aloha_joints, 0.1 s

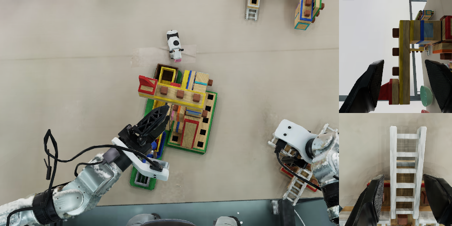R joints -29 -75 27 7 16 36 65, 260 -295 24, 17 23 -96, 82 -58 1, 50. L joints -46 65 -35 -50 18 29 -20, 289 9 248, 68 -73 -4, -6 1 -100, 51. Camera 78 5 928, 31 -1 -95, -2 -100 0
[-0.806, 1.128, -0.605, -0.873, 0.320, 0.506, -0.350, 0.63, -0.510, -1.312, 0.478, 0.124, 0.285, 0.624, 1.143, 0.61]

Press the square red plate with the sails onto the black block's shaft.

[-0.826, 1.113, -0.641, -0.866, 0.369, 0.531, -0.351, 0.63, -0.510, -1.312, 0.478, 0.124, 0.285, 0.624, 1.143, 0.62]
